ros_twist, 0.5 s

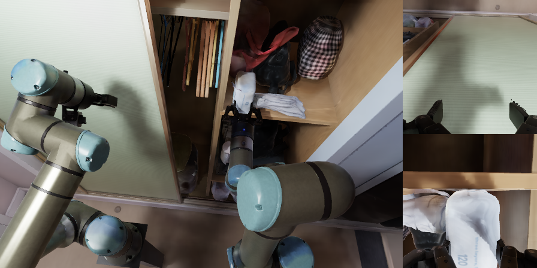R 495 -110 848, 100 -1 1, 1 100 0, 56. L 365 366 931, 48 0 -88, -2 100 0, 88. Camera -97 2 1578, 51 3 -86, 10 -99 2

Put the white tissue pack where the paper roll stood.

right_twist: {linear: {x: 0.009, y: -0.002, z: -0.005}, angular: {x: 0.00, y: 0.00, z: 0.00}}
right_gripper: {position: 0.016}
left_twist: {linear: {x: 0.000, y: 0.000, z: 0.000}, angular: {x: 0.00, y: 0.00, z: 0.00}}
left_gripper: {position: 0.088}
